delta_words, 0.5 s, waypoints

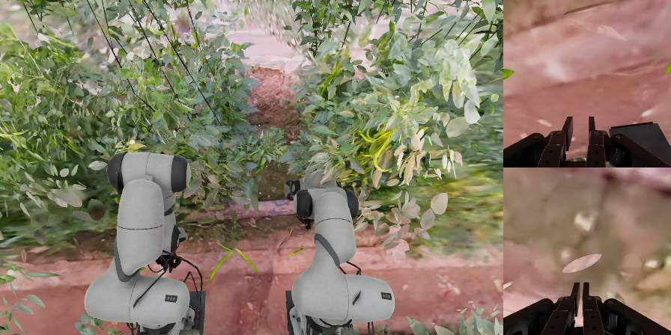R 334 1507 594, 8 84 -54, 95 10 30, 7. L -352 1364 332, -9 91 -40, 98 0 -21, 23. Camera 1509, 2 84 54, 100 -2 0

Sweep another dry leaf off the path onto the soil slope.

R left 3 down 6 away 10 tipaway 1 tipleft 1 open 1 L tipaway 0 close 1
